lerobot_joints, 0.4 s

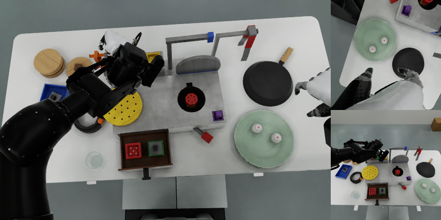R joints 78 -89 5 110 -93 21 14, 349 -332 210, 3 17 -99, 93 36 9, 50, tips 0 116 196, 2 182 210, -15 120 159, -37 126 155, -58 132 150. L joints -93 4 18 -52 66 -32 42, 547 150 114, 1 35 -94, 99 -16 -5, 46, tips 5 97 200, 6 176 212, 18 115 159, 40 119 155, 62 123 151. Camera 146 -8 861, 30 2 -95, -5 -100 -4
{"right_j1.pos": 77.8, "right_j2.pos": -89.3, "right_j3.pos": 5.5, "right_j4.pos": 110.5, "right_j5.pos": -93.4, "right_j6.pos": 21.4, "right_j7.pos": 13.6, "right_grip.pos": 52, "right_thumb_x.pos": -0.4, "right_thumb_y.pos": 115.6, "right_thumb_z.pos": 195.6, "right_index_x.pos": 2.0, "right_index_y.pos": 181.5, "right_index_z.pos": 210.2, "right_middle_x.pos": -15.5, "right_middle_y.pos": 120.5, "right_middle_z.pos": 159.5, "right_ring_x.pos": -37.0, "right_ring_y.pos": 126.3, "right_ring_z.pos": 154.6, "right_little_x.pos": -58.4, "right_little_y.pos": 132.2, "right_little_z.pos": 150.3, "left_j1.pos": -92.8, "left_j2.pos": 3.8, "left_j3.pos": 18.5, "left_j4.pos": -51.5, "left_j5.pos": 66.1, "left_j6.pos": -32.3, "left_j7.pos": 41.7, "left_grip.pos": 46, "left_thumb_x.pos": 4.9, "left_thumb_y.pos": 97.1, "left_thumb_z.pos": 199.6, "left_index_x.pos": 6.3, "left_index_y.pos": 175.7, "left_index_z.pos": 212.3, "left_middle_x.pos": 18.2, "left_middle_y.pos": 114.7, "left_middle_z.pos": 159.1, "left_ring_x.pos": 40.4, "left_ring_y.pos": 119.3, "left_ring_z.pos": 155.0, "left_little_x.pos": 62.3, "left_little_y.pos": 123.1, "left_little_z.pos": 151.1}

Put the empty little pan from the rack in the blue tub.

{"right_j1.pos": 77.8, "right_j2.pos": -89.3, "right_j3.pos": 5.5, "right_j4.pos": 110.5, "right_j5.pos": -93.4, "right_j6.pos": 21.4, "right_j7.pos": 13.6, "right_grip.pos": 57, "right_thumb_x.pos": -0.4, "right_thumb_y.pos": 116.1, "right_thumb_z.pos": 195.5, "right_index_x.pos": 1.9, "right_index_y.pos": 180.9, "right_index_z.pos": 210.3, "right_middle_x.pos": -15.5, "right_middle_y.pos": 120.5, "right_middle_z.pos": 159.5, "right_ring_x.pos": -37.0, "right_ring_y.pos": 126.3, "right_ring_z.pos": 154.6, "right_little_x.pos": -58.4, "right_little_y.pos": 132.2, "right_little_z.pos": 150.3, "left_j1.pos": -102.9, "left_j2.pos": 8.5, "left_j3.pos": 18.8, "left_j4.pos": -58.3, "left_j5.pos": 59.3, "left_j6.pos": -37.1, "left_j7.pos": 43.1, "left_grip.pos": 0, "left_thumb_x.pos": 4.9, "left_thumb_y.pos": 96.9, "left_thumb_z.pos": 199.6, "left_index_x.pos": 6.3, "left_index_y.pos": 175.7, "left_index_z.pos": 212.3, "left_middle_x.pos": 18.2, "left_middle_y.pos": 114.7, "left_middle_z.pos": 159.1, "left_ring_x.pos": 40.4, "left_ring_y.pos": 119.3, "left_ring_z.pos": 155.0, "left_little_x.pos": 62.3, "left_little_y.pos": 123.1, "left_little_z.pos": 151.1}
